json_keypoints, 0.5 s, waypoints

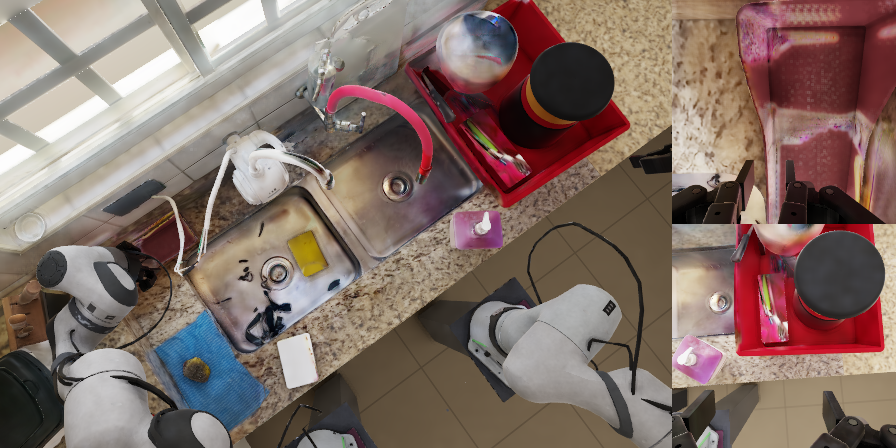R 201 -591 462, 26 -2 -97, -9 -100 0, 88. L 656 366 60, 0 -13 -99, 100 -3 1, 30. Camera 318 16 1214, 13 -9 -99, -58 -82 0
{"right": {"points": [170.2, -588.4, 577.8, 205.9, -536.8, 462.1, 196.7, -644.4, 461.7]}, "left": {"points": [655.0, 382.4, 179.0, 680.5, 365.7, 60.3, 630.6, 366.9, 59.9]}}

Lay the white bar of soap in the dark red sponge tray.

{"right": {"points": [170.0, -588.4, 577.9, 205.7, -536.7, 462.3, 196.5, -644.5, 461.8]}, "left": {"points": [571.3, 381.7, 211.6, 612.1, 353.1, 92.8, 520.7, 373.8, 93.4]}}
